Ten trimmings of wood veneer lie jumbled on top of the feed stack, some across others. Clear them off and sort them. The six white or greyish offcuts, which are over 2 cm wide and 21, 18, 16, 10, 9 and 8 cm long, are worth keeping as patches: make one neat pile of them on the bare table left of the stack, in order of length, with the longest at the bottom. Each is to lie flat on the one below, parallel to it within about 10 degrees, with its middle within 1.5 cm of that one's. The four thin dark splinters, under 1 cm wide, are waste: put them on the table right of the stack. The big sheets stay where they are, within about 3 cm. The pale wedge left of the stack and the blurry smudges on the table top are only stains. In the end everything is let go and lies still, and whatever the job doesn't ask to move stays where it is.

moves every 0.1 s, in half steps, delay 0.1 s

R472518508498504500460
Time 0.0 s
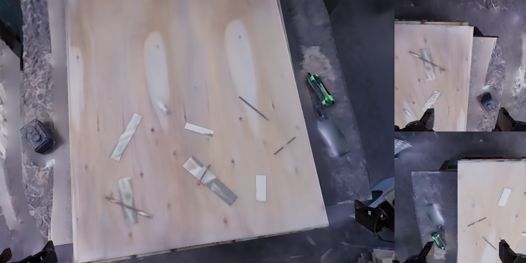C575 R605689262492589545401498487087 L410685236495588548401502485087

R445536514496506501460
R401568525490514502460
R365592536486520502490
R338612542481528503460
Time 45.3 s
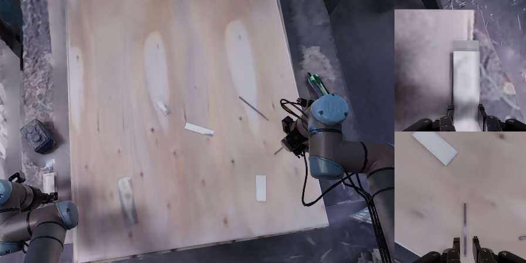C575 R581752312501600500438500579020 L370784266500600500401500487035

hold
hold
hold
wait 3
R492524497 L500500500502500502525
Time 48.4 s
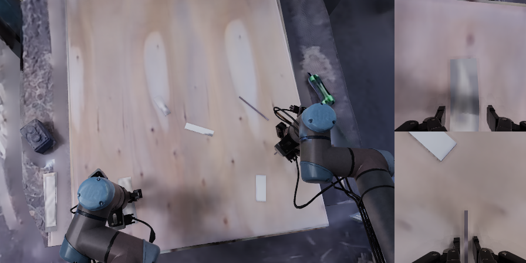C575 R579764311501600500438500579020 L444761264500600501402500478060

L502520498
L502514498
L502508498
L502506498
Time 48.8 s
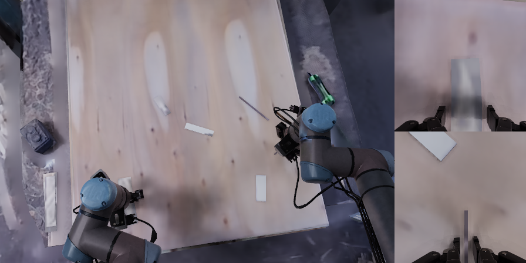C575 R579764311501600500438500579020 L445763264500600501402500478060

hold
hold
hold
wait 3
R500500500500500500483 L500498500500500502486
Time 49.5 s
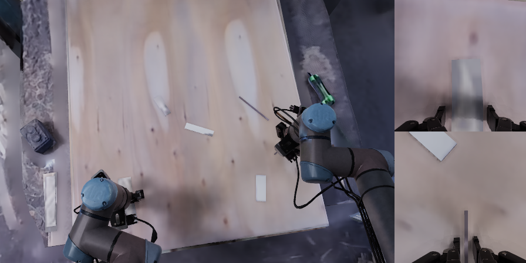C575 R579764311501600500438500579020 L445764264500600500402500478060

R500500500500500500483 L498498500500500502486
R500500500500500500483 L498498500500500502485
hold
R500500500500500500490 L500498502500500500492
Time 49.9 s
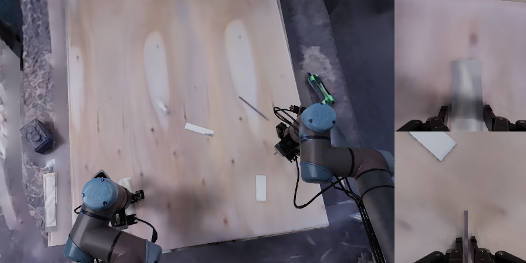C575 R579764311501600500438500579009 L445764264500600500402500478050

hold
R500492500 L500490502
R500484500 L500482500
R504466499 L496464499
R508450499 L490448500
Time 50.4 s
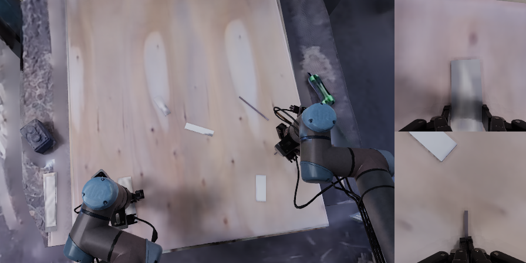C575 R579764311501600500438500579004 L445763264499600500402499478046

R523444495 L476442500
R538444492 L462440500
R544454491 L455452501
R546466489 L453464501
